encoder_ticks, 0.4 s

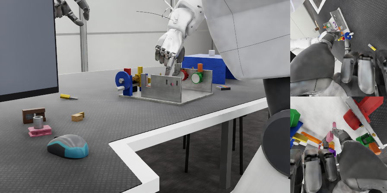R joints 115 -12 -67 82 -112 -40 24, 409 -73 63, 16 2 -99, 6 -100 -1, 30, tips -52 -77 196, -49 -115 196, -28 -79 94, -8 -80 88, 11 -86 81. L joints 85 -78 13 89 -68 51 -1, 413 305 264, -43 -50 -75, 87 0 -50, 17, tips -47 85 188, -46 111 189, -26 85 90, -5 87 85, 13 92 75. Camera -397 926 251, 67 -72 -20, -73 -68 0
3359,1908,1285,2977,779,1596,2316,30,-52,-77,196,-49,-115,196,-28,-79,94,-8,-80,88,11,-86,81,3016,1163,2197,3061,1273,2632,2035,17,-47,85,188,-46,111,189,-26,85,90,-5,87,85,13,92,75

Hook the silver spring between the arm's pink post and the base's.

3382,1902,1287,2998,787,1600,2322,33,-52,-77,196,-49,-114,196,-28,-79,94,-8,-80,88,11,-86,81,3016,1163,2197,3061,1273,2632,2035,19,-47,85,188,-46,111,189,-26,85,90,-5,87,85,13,92,75
